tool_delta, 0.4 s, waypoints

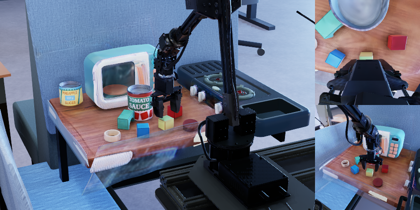R 23 587 1300, -1 100 -1, 77 1 64, 48. Camera 638, 0 40 91, 100 0 0

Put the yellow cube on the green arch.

R499497500499502500501
